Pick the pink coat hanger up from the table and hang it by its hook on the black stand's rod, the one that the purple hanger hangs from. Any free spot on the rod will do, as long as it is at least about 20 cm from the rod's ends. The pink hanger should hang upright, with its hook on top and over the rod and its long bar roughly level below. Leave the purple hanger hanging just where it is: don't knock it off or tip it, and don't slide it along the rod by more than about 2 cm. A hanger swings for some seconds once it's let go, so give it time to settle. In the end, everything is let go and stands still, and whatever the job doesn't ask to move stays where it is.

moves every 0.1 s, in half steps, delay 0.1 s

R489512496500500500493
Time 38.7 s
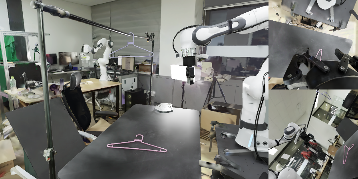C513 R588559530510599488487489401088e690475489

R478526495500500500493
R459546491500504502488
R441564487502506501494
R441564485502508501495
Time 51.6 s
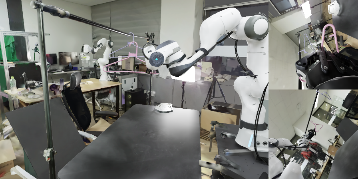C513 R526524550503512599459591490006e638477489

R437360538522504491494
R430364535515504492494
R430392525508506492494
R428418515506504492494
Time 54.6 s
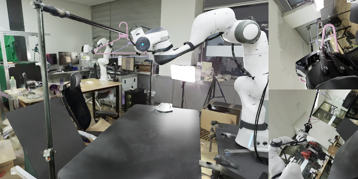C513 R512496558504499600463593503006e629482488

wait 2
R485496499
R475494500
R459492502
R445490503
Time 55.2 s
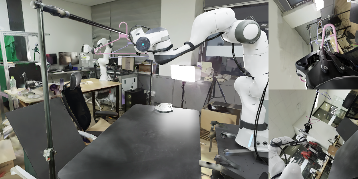C513 R511495558503499600463593502006e628482488

R435494505
R429498505
R427504503
R424506502498506499494
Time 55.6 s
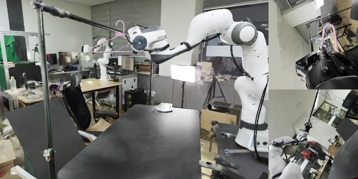C513 R505494558502498600462593503006e624484487

R429518503496506499494
R434526501496504499494
R449526500496504499494
R463532499496504499494
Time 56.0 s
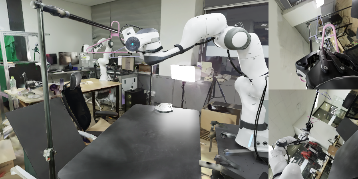C513 R498495559502497600463593503006e617490486

R475534498496504499494
R481534496494504499494
R485532497494504499494
R487526497494504501494
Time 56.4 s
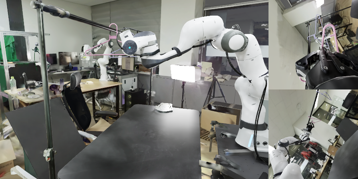C513 R496498559503497600464593504006e614492486

R487526497494502501494
R489528496495502503494
R489532496495502503494
R489532498495502503494
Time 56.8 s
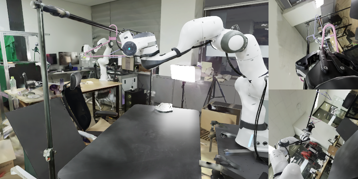C513 R495499559503497600464593504006e613492486

R491530498495502503494
R491526498
R491522498
R493520498
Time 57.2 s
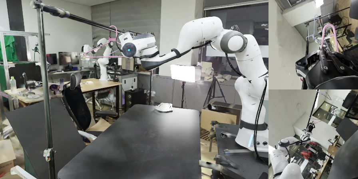C513 R495501559503497600464593504006e613493486

R493520498
R491516498
R491508498
R494502499
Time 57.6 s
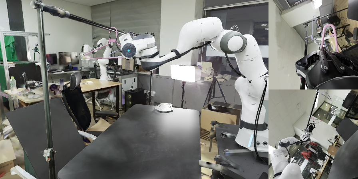C513 R495503559503499600463593502006e613493486

R496500499
hold
hold
hold
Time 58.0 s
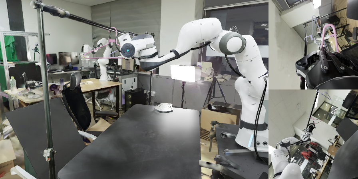C513 R494504558504500600462593501006e612494486

hold
hold
R502498501501502498530
R502498501501502498530
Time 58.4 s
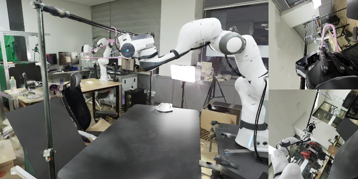C513 R494504558504500600462593501007e611494486

R502498501501502498528
R502498501501502498519
R504496499501502498510
R504496499
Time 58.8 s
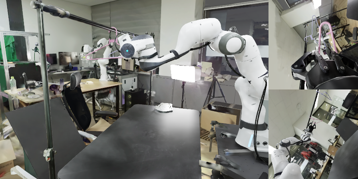C513 R494504559504500600463593502035e611495486

R504496499
R504498499
hold
hold
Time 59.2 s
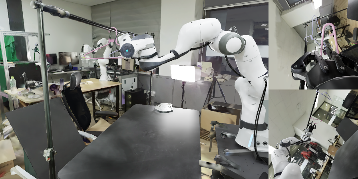C513 R494503559504500600463593502036e611495486

hold
hold
hold
R498498476
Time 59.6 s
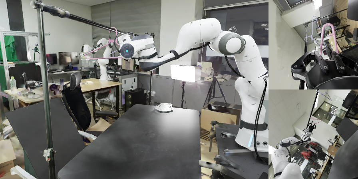C513 R494504559505499600464593502036e611495486

R499498453
R497498429500498502540
R497502418500498500540
R496504423498500500540
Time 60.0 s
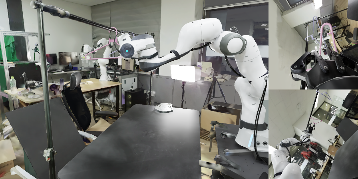C513 R494503553504498600463593503043e611495484

R497506445498500500540
R498506457498500500532
R498504467498500500523
R499504471496500501514
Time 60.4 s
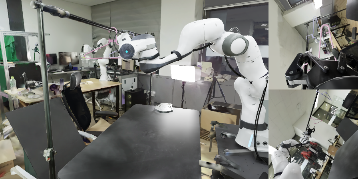C513 R493503543504498600463593503078e611496480

R500504473496500501505
R498504476
R499504478
R499506478
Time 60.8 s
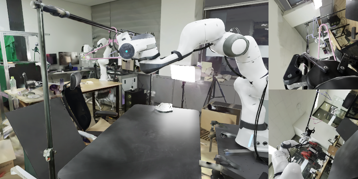C513 R493503539504498600463593503088e610497479

R499506478
R500506482
R501504487
R501504494
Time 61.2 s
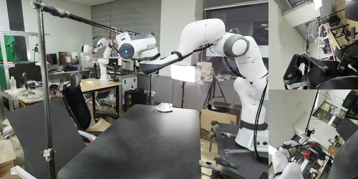C513 R493503537504498600463593503088e610497478

R501504496
R501504498
R500506498
R500504498
hold
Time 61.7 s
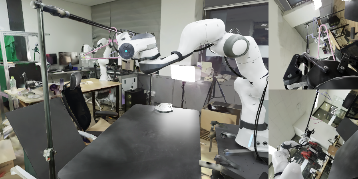C513 R493503536504499600463593503088e610497478

hold
hold
hold
hold
hold
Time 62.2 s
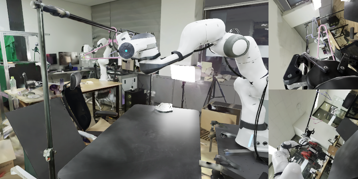C513 R493503536504499600463593502088e610497478

hold
hold
hold
hold
